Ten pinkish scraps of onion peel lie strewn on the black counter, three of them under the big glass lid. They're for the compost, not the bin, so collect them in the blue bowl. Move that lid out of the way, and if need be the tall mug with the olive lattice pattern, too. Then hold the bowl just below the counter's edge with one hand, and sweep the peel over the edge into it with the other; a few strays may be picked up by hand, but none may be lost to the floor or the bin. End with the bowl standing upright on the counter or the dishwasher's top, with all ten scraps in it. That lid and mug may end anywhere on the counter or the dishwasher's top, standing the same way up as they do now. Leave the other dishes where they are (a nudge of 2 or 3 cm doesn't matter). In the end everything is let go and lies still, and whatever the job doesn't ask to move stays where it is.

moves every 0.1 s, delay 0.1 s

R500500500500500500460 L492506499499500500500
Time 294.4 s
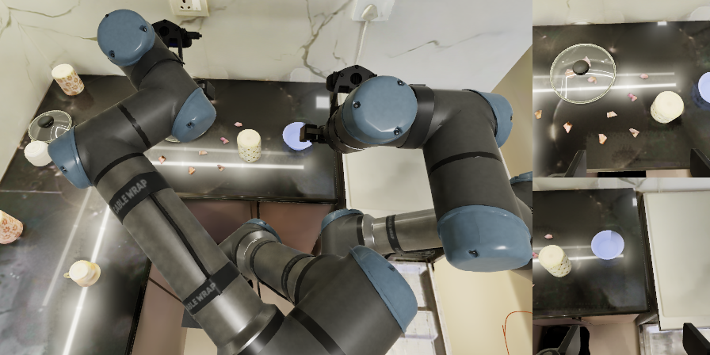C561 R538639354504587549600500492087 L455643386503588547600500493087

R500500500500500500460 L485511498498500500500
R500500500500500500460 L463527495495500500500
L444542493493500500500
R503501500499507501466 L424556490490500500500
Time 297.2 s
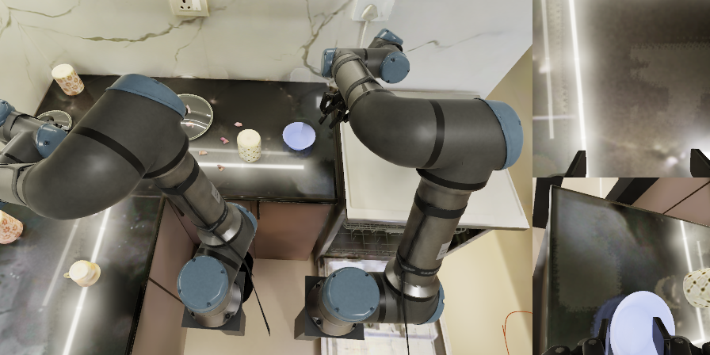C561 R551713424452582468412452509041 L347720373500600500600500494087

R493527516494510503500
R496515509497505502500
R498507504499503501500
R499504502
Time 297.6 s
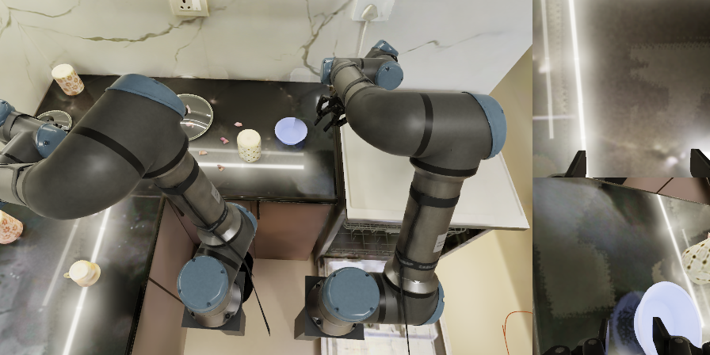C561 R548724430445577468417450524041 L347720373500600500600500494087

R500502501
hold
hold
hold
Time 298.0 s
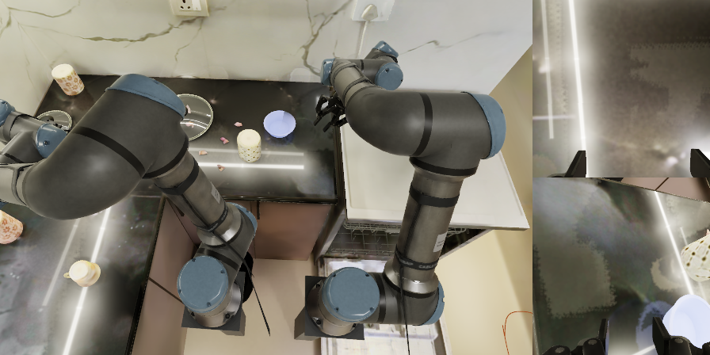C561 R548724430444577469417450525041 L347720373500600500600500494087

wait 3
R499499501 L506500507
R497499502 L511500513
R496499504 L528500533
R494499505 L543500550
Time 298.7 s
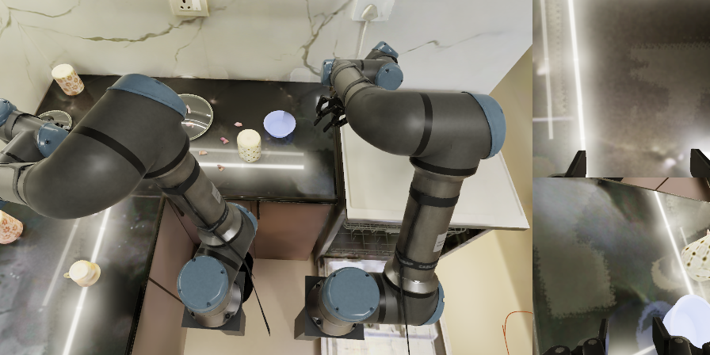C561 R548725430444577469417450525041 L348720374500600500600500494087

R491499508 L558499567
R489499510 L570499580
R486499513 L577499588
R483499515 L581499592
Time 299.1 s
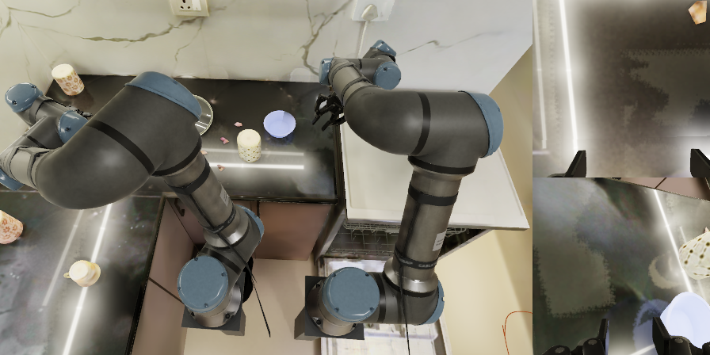C561 R546724432444577469417450525041 L361720389500600500600500494087

R480499518 L583499595
R478499520 L584500595
R477499520 L585500596
R477499520 L585500596
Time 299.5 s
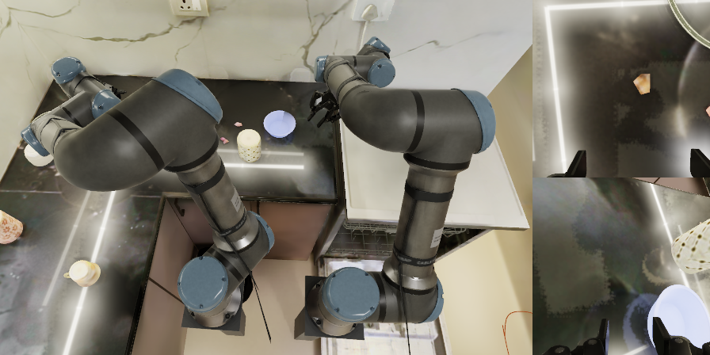C561 R542724436444577469417450525041 L380719411500600500600500494087

R479499518 L585500596
R481498517 L585500596
R484499514 L582500593
R487499511 L579501589
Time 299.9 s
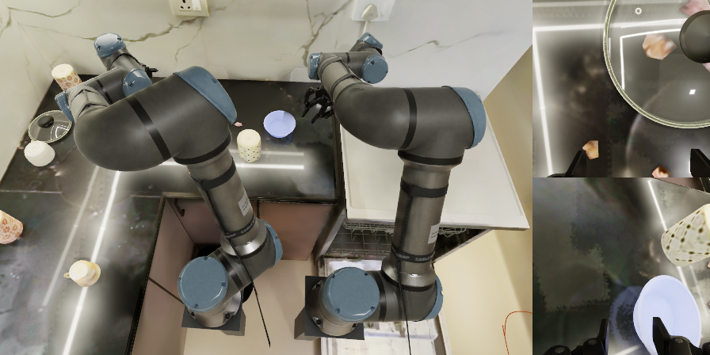C561 R537724440444577469417450525041 L401719434500600500600500494087

R490499509 L565501573
R492499507 L552501557
R494499505 L534501538
R496499503 L520501523
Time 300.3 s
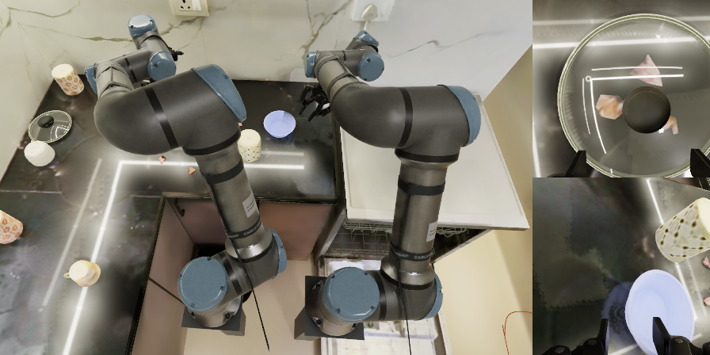C561 R535724442444577469417450525041 L417719452500600500600500494087

R497499502 L511501512
R498499501 L505501506
L502501503
L501501502
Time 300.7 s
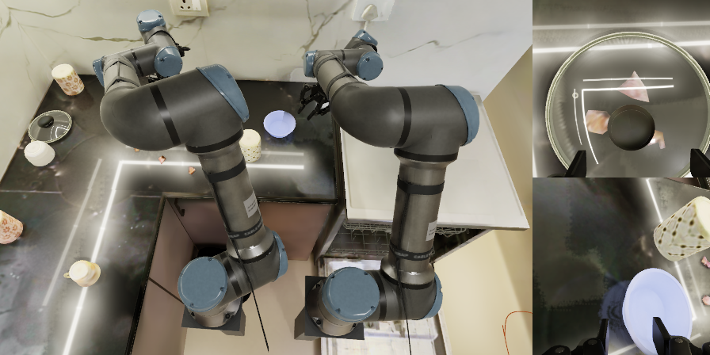C561 R534724443444577469417450525041 L421719456500600500600500494087

hold
hold
hold
hold
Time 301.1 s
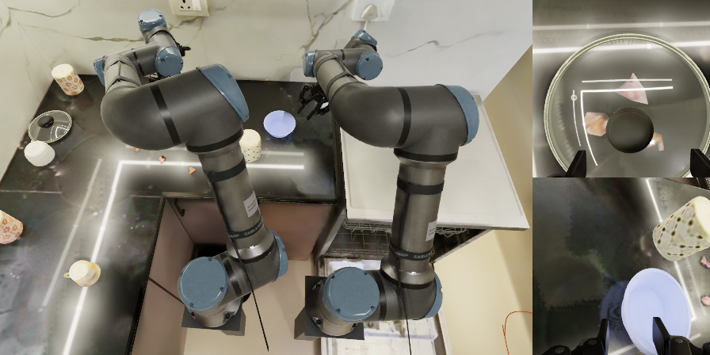C561 R534724443444577469417450525041 L421719457500600500600500494087

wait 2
R497506498500500500494 L499507499500500500486
R494511497500500500494 L498514499500500500486
R486522493500500500494 L498530500500500500486
R480532490 L498544500
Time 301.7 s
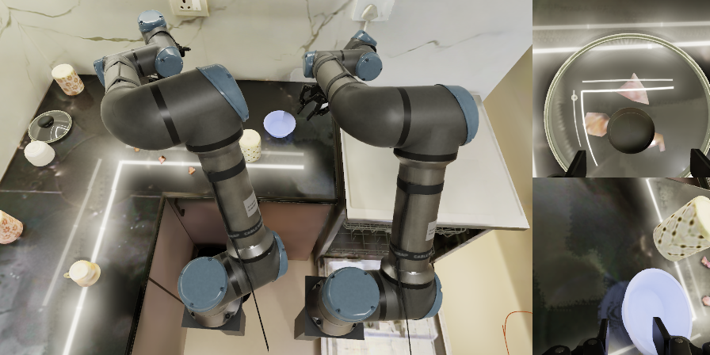C561 R534725443444577469417450525039 L421720457500600500600500494081

R477536489 L498547500
R476536488 L499546500
R479531489 L499538500
R483525491 L500531500
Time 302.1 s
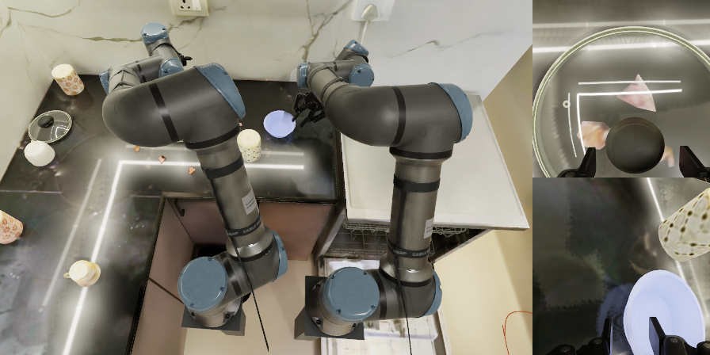C561 R529732440444577469417450525035 L420730457500600500600500494073

R488517493 L500521500
R493511496 L500513500
R496506497 L501507500
R498503499 L501504500
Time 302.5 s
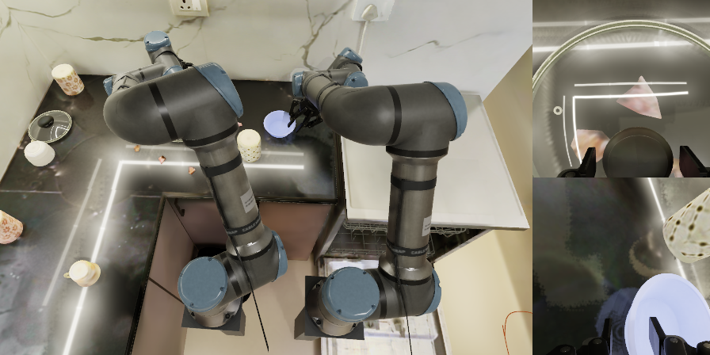C561 R525737439444577469417450525035 L420736457500600500600500494073

R499502499 L501502500
hold
hold
hold
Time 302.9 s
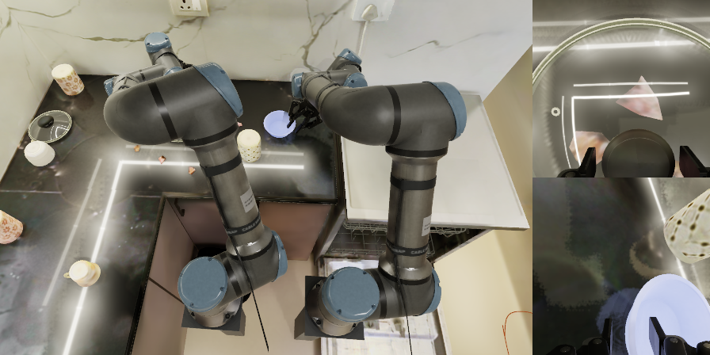C561 R525738438444577469417450525035 L420737457500600500600500494073

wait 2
R500500500500500500464 L500499500500500500460
R500499500500500500464 L500499500500500500460
R500499500500500500464 L499499500500500500460
hold
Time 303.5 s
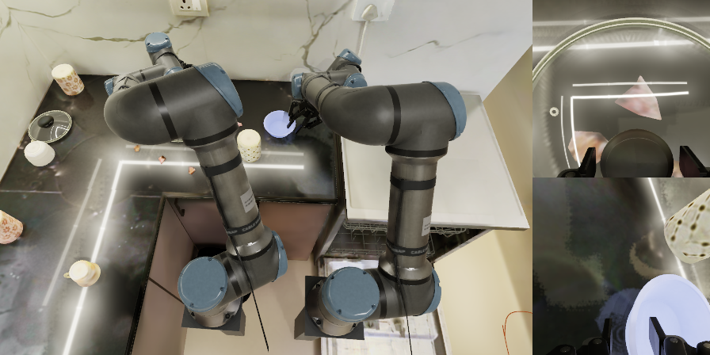C561 R525738438444577469417450525030 L420737457500600500600500494066

R500499500500500500476 L499498500500500500460
R500499500500500500492 L499498500500500500460
R500494500500500500492 L499493500500500500460
R500489501500500500492 L499487500
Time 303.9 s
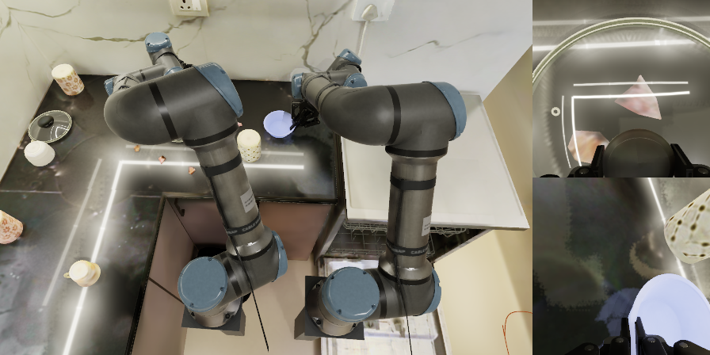C561 R525738438444577469417450525007 L420737457500600500600500494059

R500483501 L499482501
R500479501 L500478501
R500482501 L500482501
R500487501 L500487501
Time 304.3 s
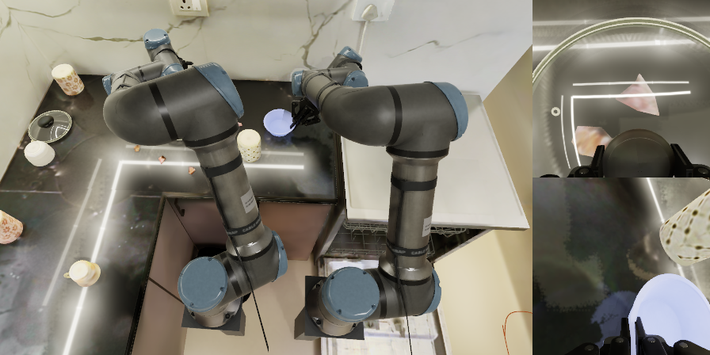C561 R525735438444577468417450526007 L420733457500600500600500494059

R500492501 L500492501
R500495501 L500495501
R500497501 L500498501
R500498501
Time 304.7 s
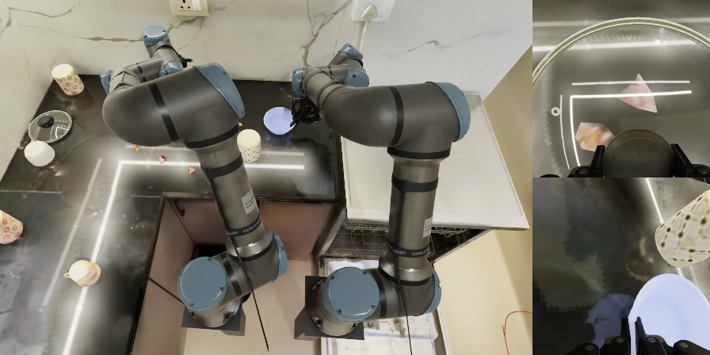C561 R525733438444577468417450526007 L420731457500600500600500494059

hold
hold
hold
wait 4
L500502499
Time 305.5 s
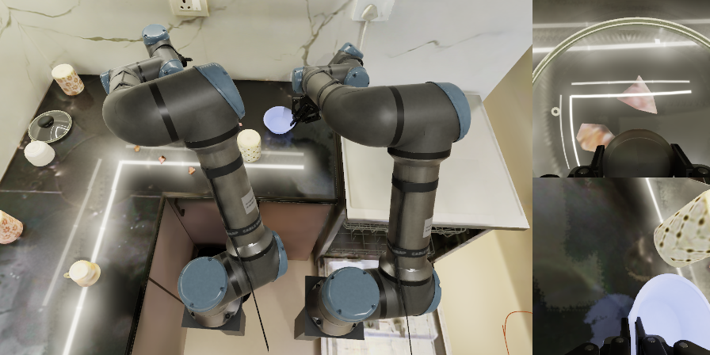C561 R525732438444577469417450525007 L420730457500600500600500494059

R502500491 L497502500500501500490
R505500482 L494501501500502500490
R511500457 L485500504500506500490
R516499435 L477499507500509500490
R519499411 L465498512500514500490
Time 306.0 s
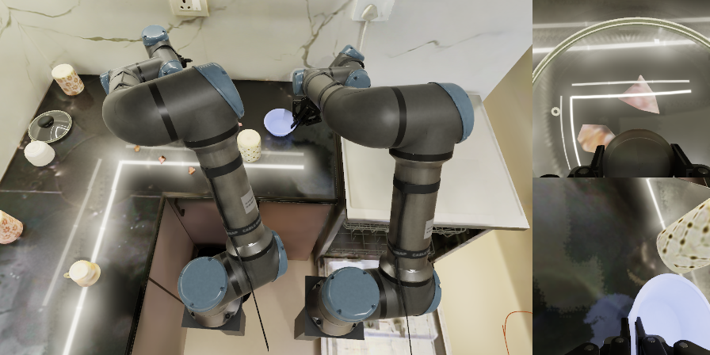C561 R526732434444577469417450525007 L419731457500600500600500492059

R519499394 L455498516500517500490
R514500383 L445498520500521500490
R510501376 L437498522500524500490
R504502373 L432498524500526500490
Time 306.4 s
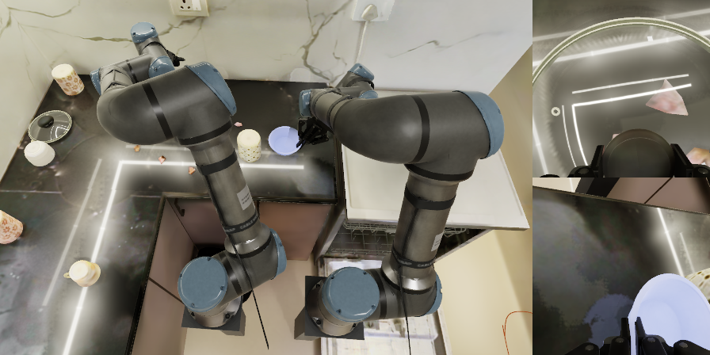C561 R530732411444577469417450525007 L409731461500600500598500478059

R499502371 L429498524500527500490
R496502370 L428498525500528501490
R494502370 L428499525500528501490
R492509378 L427499524500528501490
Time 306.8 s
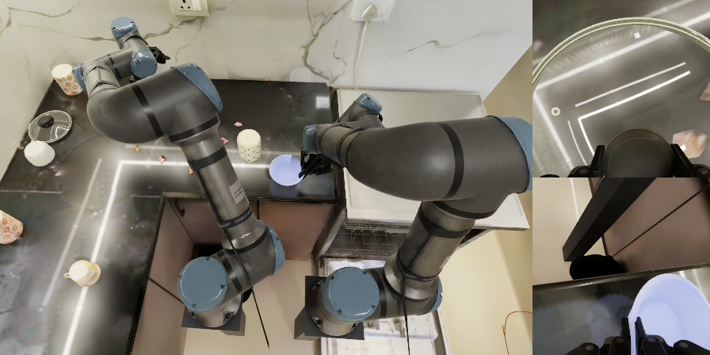C561 R530732380444577469417450525007 L393731467500600500590500457059

R490516386500501500492 L427499524500528500490
R486536412500504500493 L431499523500527500490
R482554436500507500493 L435499521500525500490
R479569459500509500492 L446503518500521500490
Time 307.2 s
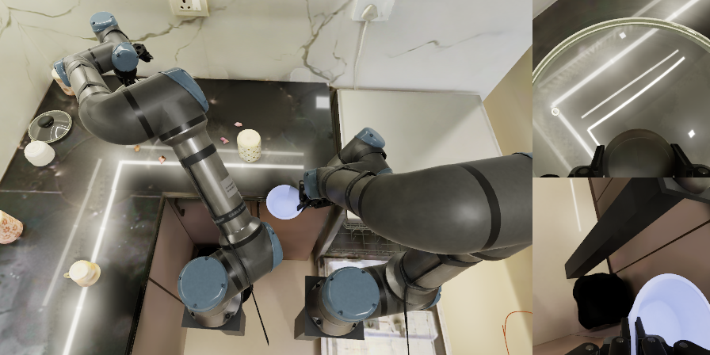C561 R527736354444577470417450526007 L376731473500600500578500438059

R476578475499511500493 L456507514501516500490
R473567491499514500492 L468510510501511500490
R470553503499518500493 L478513507500507500490
R471533510499518500493 L486512505500504500490
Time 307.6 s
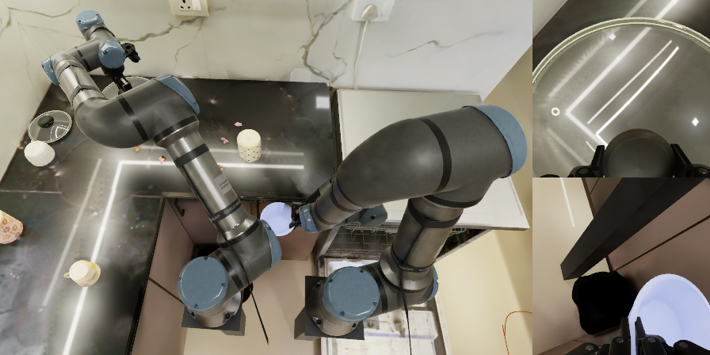C561 R522753347442577475420450533007 L365733477500600500568500427059

R473519513499518500492 L491512503
R480509510499513500492 L494508502
R487504507500509500493 L496505501
R493502503500505500492 L497502501
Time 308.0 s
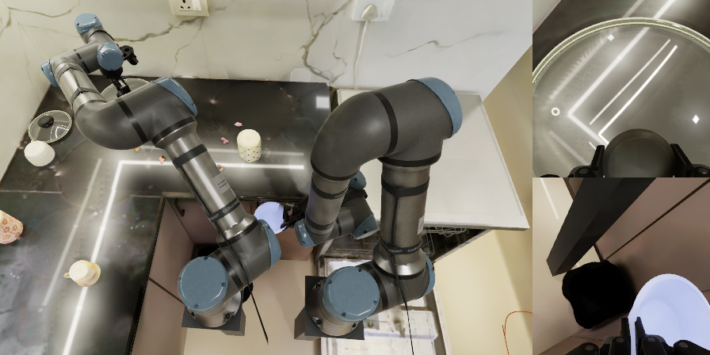C561 R515759350439577483425450545007 L363736478500600500566500425059

R497502501 L498500500
L498499500
L498498500
L499498500
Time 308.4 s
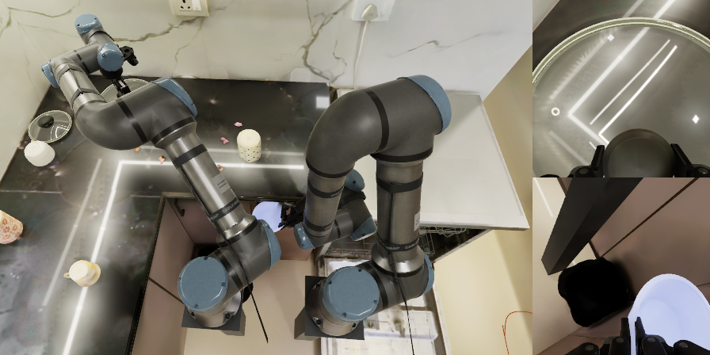C561 R514760351438577485427450547007 L363737478500600500566500425059

hold
hold
hold
hold
L500499500500500500514
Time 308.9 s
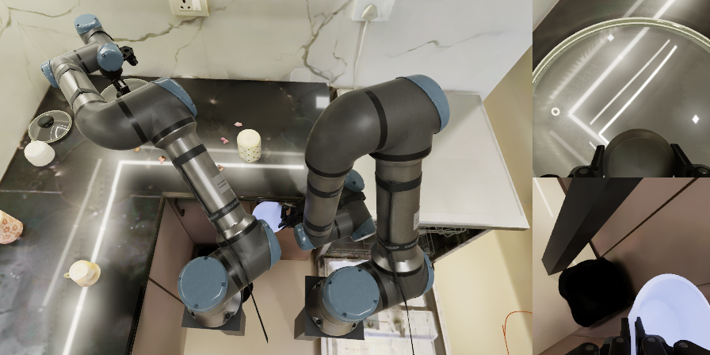C561 R514760351438577485427450547007 L362736478500600500566500425059

L500498500500500500513
L500490500500500500513
L500481500500500500513
L510468494501501499511
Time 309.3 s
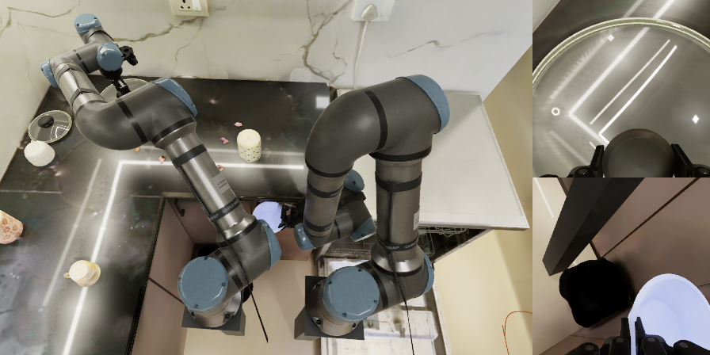C561 R514760350438577485427451547007 L362736478500600500566500425066

L520459487502502497500
L544468473503505495500
L566481459504507492500
L585495448506509490500
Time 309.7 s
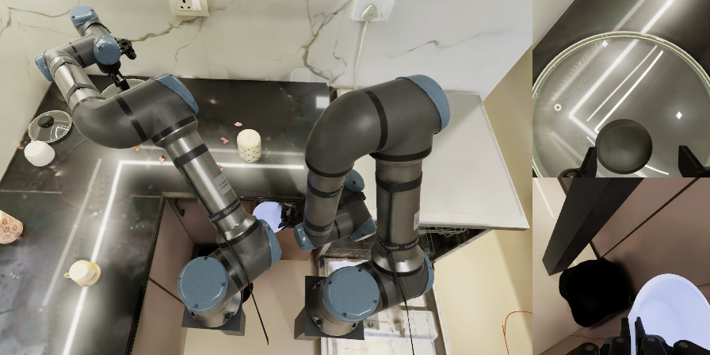C561 R514760350438577485427451547007 L365728476501600501565500424072

L599505440507510488500
L607510435507511487500
L611513432507511486500
L612515431507511486500
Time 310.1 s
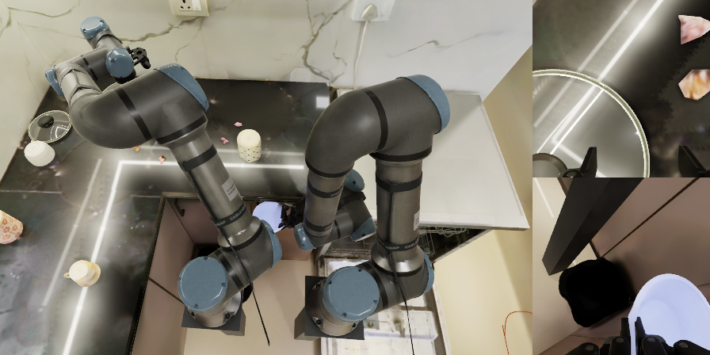C561 R514760351438577485427451547007 L385726464510599505560499420072

L613515430508512486500
L613515430508512486500
L613515430508512487500
L613515430508512487500
